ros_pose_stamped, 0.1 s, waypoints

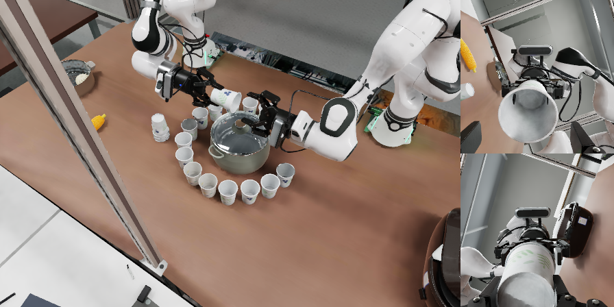R 496 -34 373, -1 100 -1, 34 0 -94, 55. L 492 64 372, 1 -100 1, -34 0 94, 89. Camera 1142 422 1090, -51 -33 -80, -53 85 -1
right_pose: {position: {x: 0.4957, y: -0.0343, z: 0.3732}, orientation: {x: -0.698, y: -0.126, z: -0.121, w: 0.695}}
right_gripper: {position: 0.0554}
left_pose: {position: {x: 0.4919, y: 0.0641, z: 0.3723}, orientation: {x: 0.695, y: -0.117, z: 0.126, w: 0.698}}
left_gripper: {position: 0.0892}

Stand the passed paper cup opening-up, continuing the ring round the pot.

right_pose: {position: {x: 0.4922, y: -0.0357, z: 0.3721}, orientation: {x: -0.697, y: -0.124, z: -0.119, w: 0.696}}
right_gripper: {position: 0.0155}
left_pose: {position: {x: 0.4919, y: 0.0642, z: 0.3723}, orientation: {x: 0.701, y: -0.117, z: 0.127, w: 0.692}}
left_gripper: {position: 0.0896}
